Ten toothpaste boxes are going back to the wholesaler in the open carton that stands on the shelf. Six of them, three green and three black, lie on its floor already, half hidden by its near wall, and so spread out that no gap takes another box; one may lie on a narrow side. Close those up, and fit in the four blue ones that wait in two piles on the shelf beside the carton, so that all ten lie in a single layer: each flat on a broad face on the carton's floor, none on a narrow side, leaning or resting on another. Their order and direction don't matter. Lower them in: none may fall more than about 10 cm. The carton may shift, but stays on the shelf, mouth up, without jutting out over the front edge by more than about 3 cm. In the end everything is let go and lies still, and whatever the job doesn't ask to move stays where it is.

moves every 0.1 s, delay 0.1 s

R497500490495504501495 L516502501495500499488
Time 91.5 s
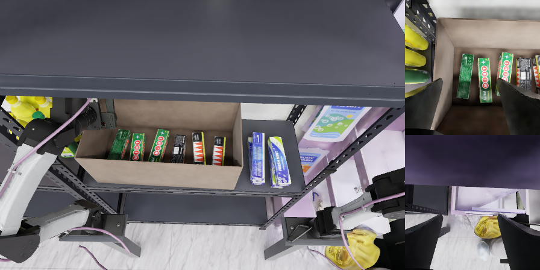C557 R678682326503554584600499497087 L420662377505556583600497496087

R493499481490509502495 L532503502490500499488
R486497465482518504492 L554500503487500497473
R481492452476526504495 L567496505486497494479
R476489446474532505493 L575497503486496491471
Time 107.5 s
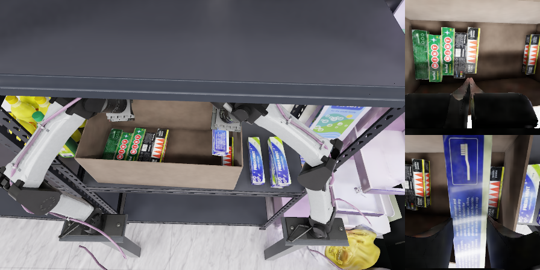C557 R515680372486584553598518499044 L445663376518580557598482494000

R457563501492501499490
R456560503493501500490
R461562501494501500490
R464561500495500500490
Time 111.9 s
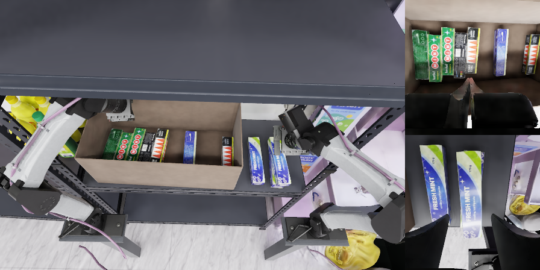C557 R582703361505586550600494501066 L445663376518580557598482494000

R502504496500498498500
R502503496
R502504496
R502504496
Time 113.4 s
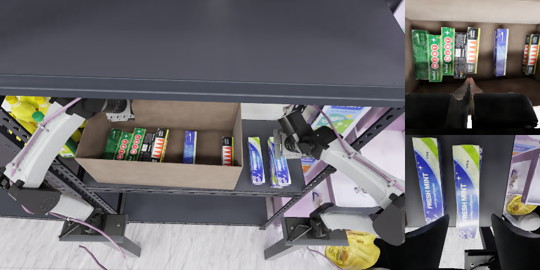C557 R582704361506586551600492502066 L445663376518580557598482494000

hold
R498519499495499499500
R496537498491499499500
R497550497489499498500
R499554495489499498500
R500542495493499500500
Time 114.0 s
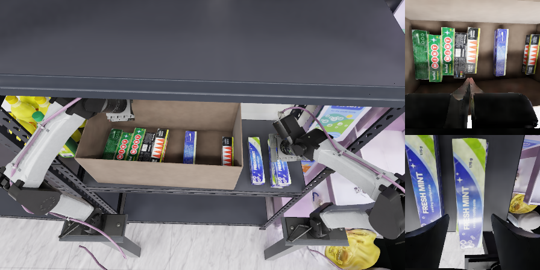C557 R581716361507589546599491504066 L445663376518580557598482494000

R502532496495499500500
R503525497496500500500
R503523498496500500500
R503517497496501500500
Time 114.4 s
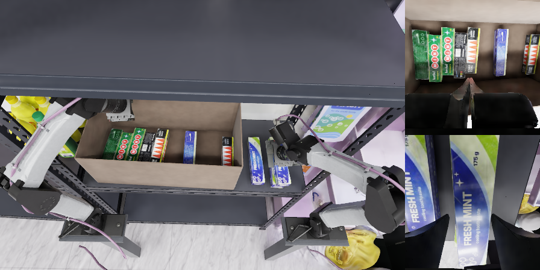C557 R581725360506589544599491505066 L445663376518580557598482494000

R503511497496501500500
R502500500500501501460
R501493503503501501460
R501493503503501501471
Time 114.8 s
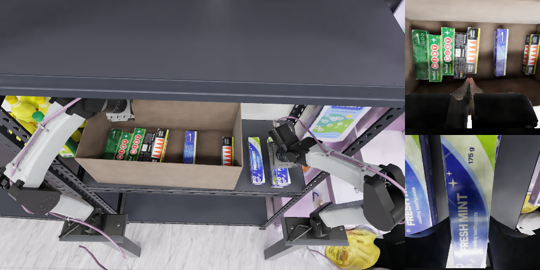C557 R581726360506590544599491506047 L445663376518580557598482494000

R501494503503501500474
R501495502502501500474
R502496502502501500474
R498479505502502501490
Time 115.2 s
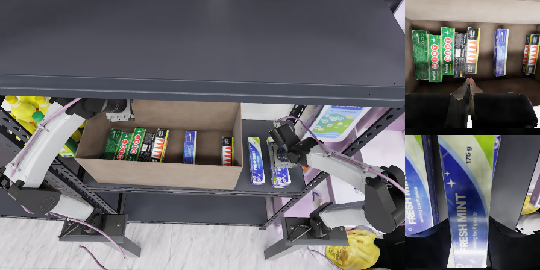C557 R581725360505589545599492505047 L445663376518580557598482494000

R493461507503502503490
R490441512505502504490
R485427518509502505490
R480428518508503505490
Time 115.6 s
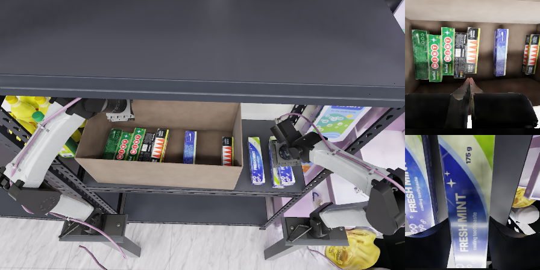C557 R582714358507591541599490506047 L445663376518580557598482494000

R475436518505504504490
R467437521505506505490
R460437523506507506490
R454435524508508508490
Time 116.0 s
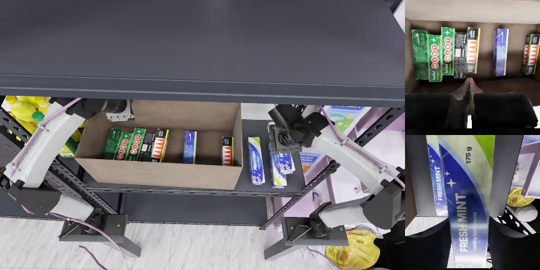C557 R573694362506591542599491506047 L445663376518580557598482494000

R451434524509509509490
R445444521509509507490
R440454518509509505490
R447469514508508504490
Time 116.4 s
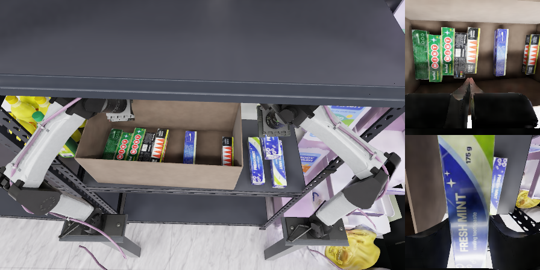C557 R556676366503589546600495503047 L445663376518580557598482494000

R457479512507508503490
R477486510506507502490
R488489510506506503490
R497491508505505502490
